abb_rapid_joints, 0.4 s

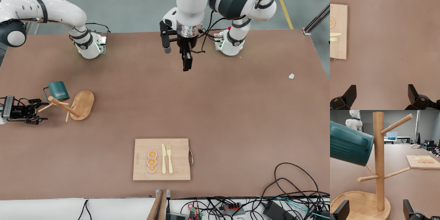R joints -33 52 -7 -82 52 69 -149, 524 -655 137, -10 96 -25, 99 11 0, 90. L joints -23 5 -24 -91 3 96 37, 417 115 433, 0 0 -100, -100 -10 0, 90. Camera 869 34 1040, -35 -1 -94, 2 100 -2
T_ROB_R: MoveAbsJ [-32.9,51.7,-6.6,-82.5,52.0,69.5,-148.8], vmax, fine, tool0;
T_ROB_R: g_MoveTo 89.5;
T_ROB_L: MoveAbsJ [-23.1,5.3,-24.2,-90.8,3.4,95.8,36.9], vmax, fine, tool0;
T_ROB_L: g_MoveTo 89.6;

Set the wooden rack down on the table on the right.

T_ROB_R: MoveAbsJ [-32.9,51.9,-6.5,-82.4,52.1,69.7,-148.8], vmax, fine, tool0;
T_ROB_R: g_MoveTo 89.6;
T_ROB_L: g_MoveTo 89.2;
